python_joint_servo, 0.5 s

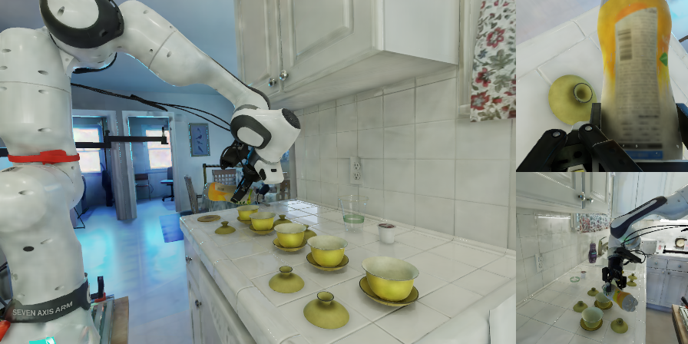R joints -6 3 4 -126 50 105 10, 480 162 134, -17 74 -65, 64 59 50, 63. Camera 149 -623 280, 47 88 -9, 88 -47 -5
arm.servo_j([-0.106, 0.053, 0.068, -2.196, 0.864, 1.830, 0.167])
arm.gripper.move(0.063)

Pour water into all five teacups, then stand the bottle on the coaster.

arm.servo_j([-0.105, 0.048, 0.068, -2.205, 0.864, 1.835, 0.169])
arm.gripper.move(0.023)
